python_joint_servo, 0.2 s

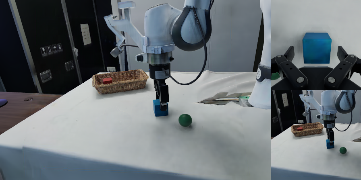R joints 7 10 2 -158 -1 168 -11, 379 60 36, 0 0 -100, 34 -94 0, 87. Camera 273 653 350, 30 -88 -38, -95 -29 -9
arm.servo_j([0.114, 0.173, 0.040, -2.759, -0.020, 2.928, -0.197])
arm.gripper.move(0.087)

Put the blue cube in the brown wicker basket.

arm.servo_j([0.117, 0.194, 0.036, -2.751, -0.023, 2.942, -0.188])
arm.gripper.move(0.048)
